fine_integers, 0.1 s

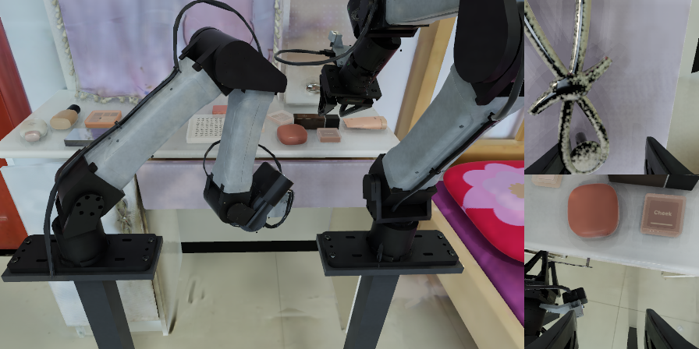R 261 -182 125, 49 21 -85, 19 -97 -13, 44. L 295 -2 -101, 92 10 -37, -38 5 -92, 46. Camera -411 -3 413, 84 -5 -55, -5 -100 3
26121,-18164,12518,-28500,-2246,-7789,4408,29531,-219,-10068,-14693,14509,-8838,4576

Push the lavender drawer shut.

26121,-18164,12518,-28500,-2246,-7789,4460,27735,-458,-9226,-14734,14479,-8867,4540
